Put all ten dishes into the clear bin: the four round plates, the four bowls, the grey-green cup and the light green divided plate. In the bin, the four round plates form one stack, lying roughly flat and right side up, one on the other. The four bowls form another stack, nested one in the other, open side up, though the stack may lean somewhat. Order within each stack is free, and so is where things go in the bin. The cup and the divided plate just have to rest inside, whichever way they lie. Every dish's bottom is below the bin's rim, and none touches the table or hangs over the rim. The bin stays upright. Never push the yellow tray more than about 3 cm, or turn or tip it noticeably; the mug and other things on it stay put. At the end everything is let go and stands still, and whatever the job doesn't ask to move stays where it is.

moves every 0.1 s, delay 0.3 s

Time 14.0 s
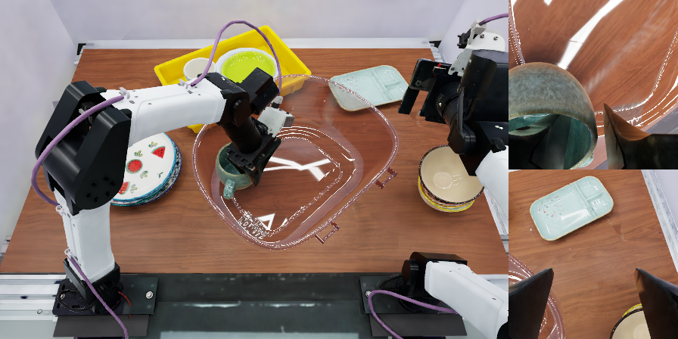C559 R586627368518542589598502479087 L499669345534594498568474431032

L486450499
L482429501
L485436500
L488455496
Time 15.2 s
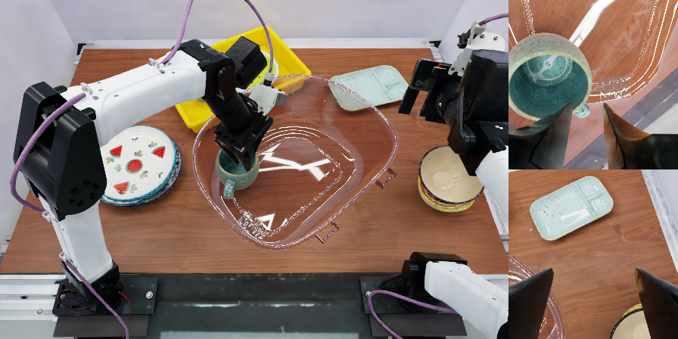C559 R586627368518542589598502479087 L494653344535594496568472432032

L500498501
hold
L500499502
L500499502
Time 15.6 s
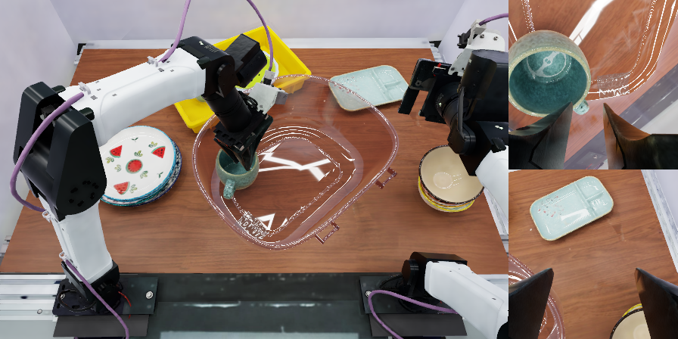C559 R586627368518542589598502479087 L493652344535594496568472432032

L500499502
L500499502
L500499502
hold
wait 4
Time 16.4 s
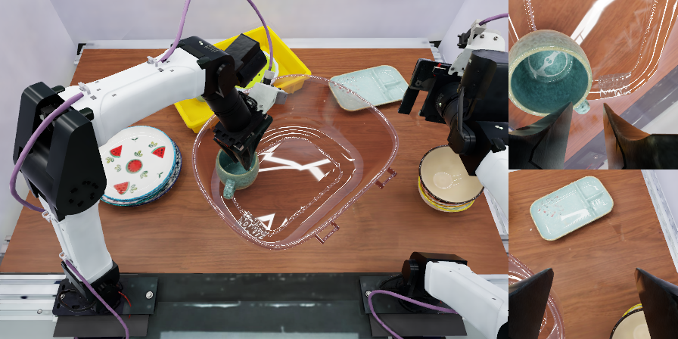C559 R586627368518542589598502479087 L493651345534594497568473432032

hold
L494475502
L488451504500499499500
L470432508500499497500
L449429508497498497500
L424452506495498496500
L413473504494499495500
L411503502492501494500
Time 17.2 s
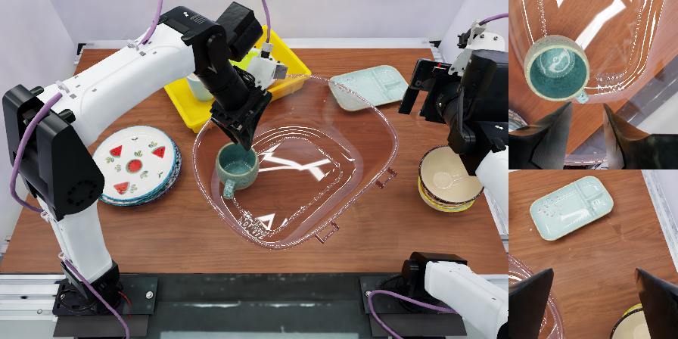C559 R586627368518542589598502479087 L490633351540592505569474432032

L415522503490503493500
L421540504487505493500
L427548507486506492500
L429552510486505490500
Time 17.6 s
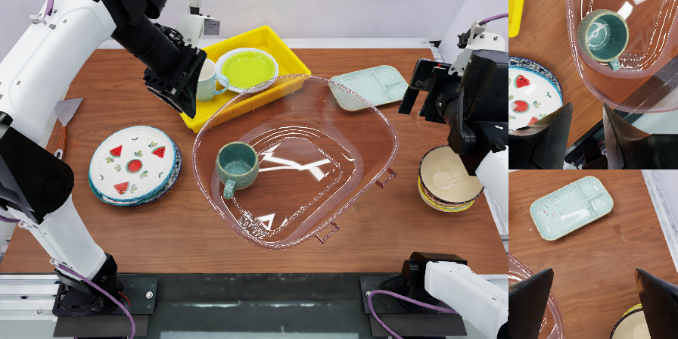C559 R586627368518542589598502479087 L460624357543590511574471440032

L431555511487503489500
L430553510490495487500
L430548510493488487500
L435545510496487488500
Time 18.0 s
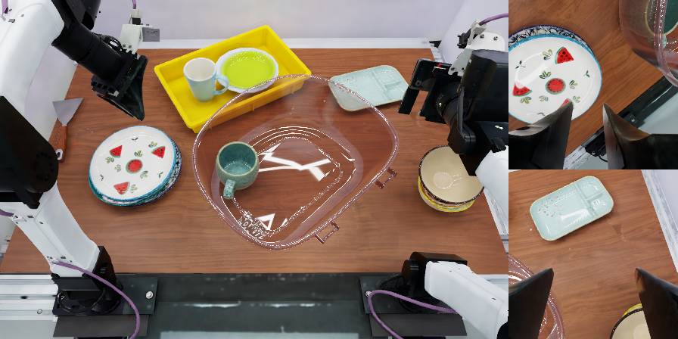C559 R586627368518542589598502479087 L434636364546589506576465445032

L439545514497489490500
L458546513498496491500
L473544512500500493500
L491530507501503493500
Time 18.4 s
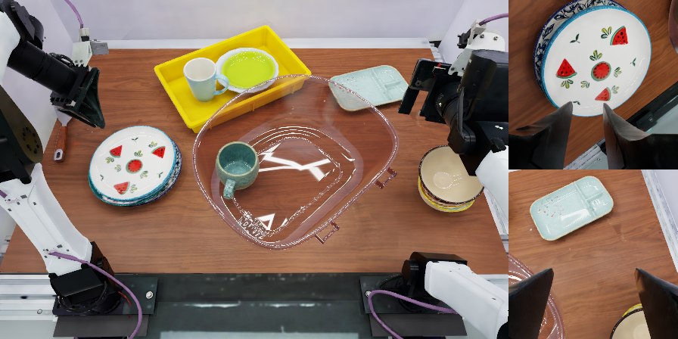C559 R586627368518542589598502479087 L409648368549587510582458460032

L500518504501503494500
L505512500500502493500
L506511498499501493500
L506511498498501493500
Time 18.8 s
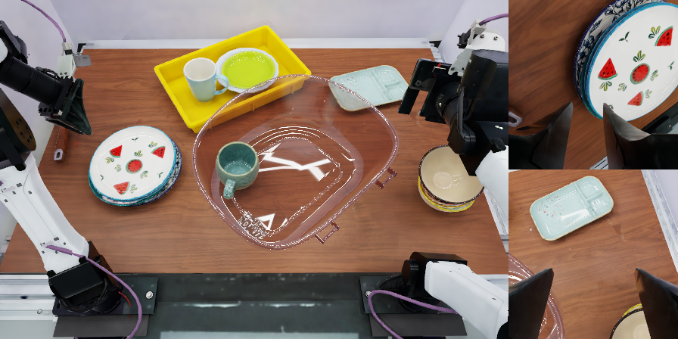C559 R586627368518542589598502479087 L401656371549586511582458461032

L506511497498501493500
L506510496497501493500
L504508495497500495500
L504504495498500496500
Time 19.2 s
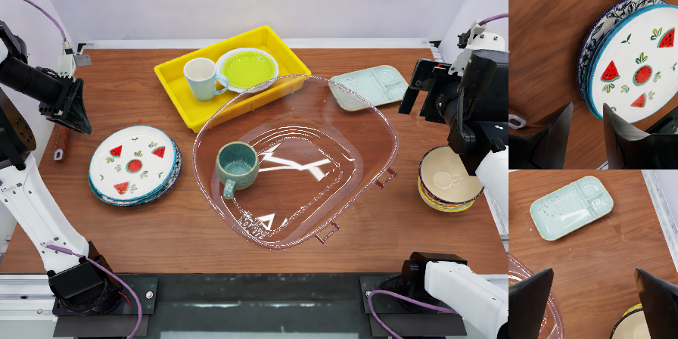C559 R586627368518542589598502479087 L401657372550586512581458459032

L503501495498500498500
L503500496
L502499497
L501499497
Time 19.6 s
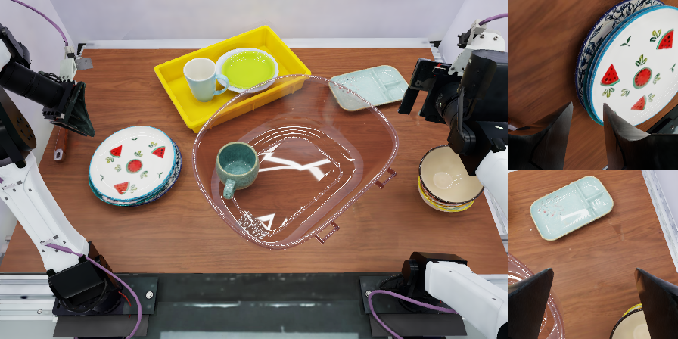C559 R586627368518542589598502479087 L401659372554583511579454460032

L501499497
L501499498
hold
hold
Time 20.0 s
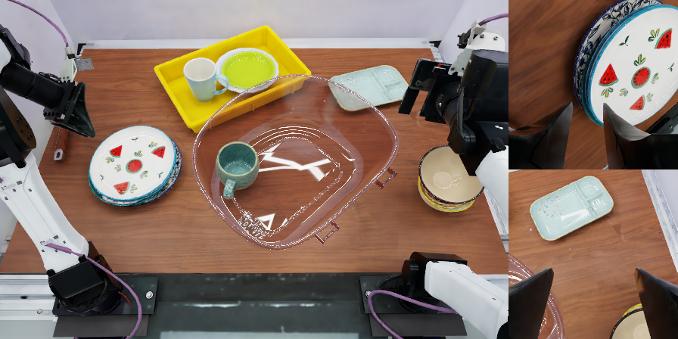C559 R586627368518542589598502479087 L402659371555583510579453460032

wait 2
L505512498
L510525496
L512530496
L509524504505499503500
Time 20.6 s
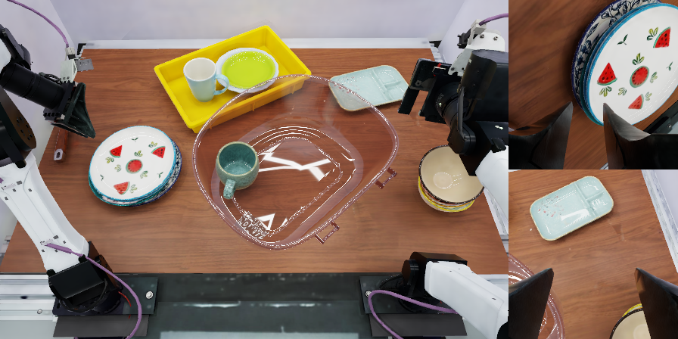C559 R586627368518542589598502479087 L402660371555583509578452461032

L504509513508499504500
L501501515508500504500
L501502514506500503500
L501500512505500502500
